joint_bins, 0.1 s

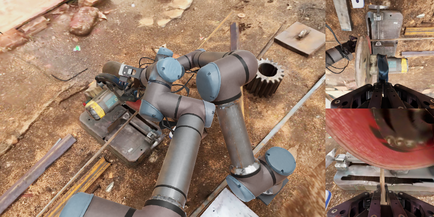R joints 77 -48 87 -112 -55 63, 673 -189 112, -10 61 -79, 99 17 0, 12. L joints 31 -75 86 -118 -54 -61, 586 -78 446, 64 10 -76, -15 99 0, 0. Camera 0 272 1277, 42 -37 -83, -67 -74 0

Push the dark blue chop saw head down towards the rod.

128 128 128 128 128 128 0 128 128 128 128 128 128 0
